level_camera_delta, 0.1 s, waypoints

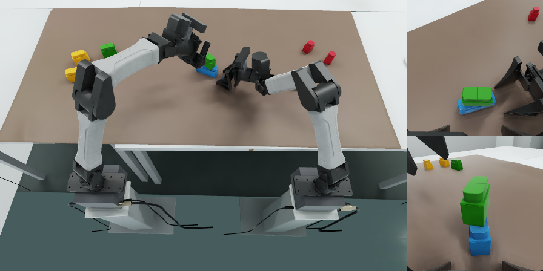R 82 849 698, -87 25 42, 45 5 89, 73. L -30 722 686, 51 62 59, 76 0 -65, 74. Camera 860, 0 90 44, 100 0 0

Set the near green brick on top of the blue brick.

R514441499511498507501 L498481497505500496500
